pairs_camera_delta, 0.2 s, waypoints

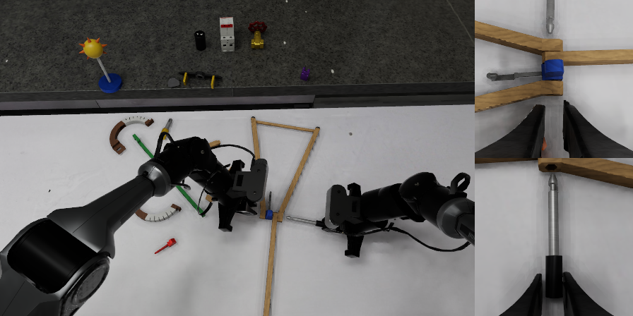R 201 147 712, -48 34 81, 20 -86 47, 12. L 29 109 705, 54 50 68, -18 86 -49, 14. Camera 710, 0 -48 -88

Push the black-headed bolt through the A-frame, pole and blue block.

R: grip=-12 | L: position x=-1 y=+2 z=+8 rotation rx=+0.5 ry=-0.9 rz=+0.9 grip=-1
